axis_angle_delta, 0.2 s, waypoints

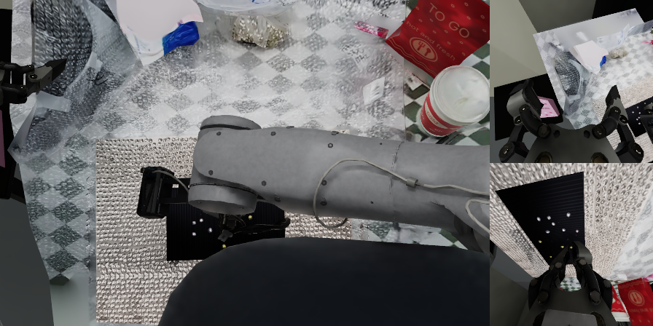R 310 71 48, -3 1 -100, 100 -1 -3, 5. L 458 355 235, 80 -20 -57, -26 -97 -2, 121. Camera 169 37 1024, 20 2 -98, 10 -100 0

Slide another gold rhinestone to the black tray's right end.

right position: -0.9 -1.9 -0.1; rotation: -0.79 -0.55 -0.28 0.4; gripper: 0.3
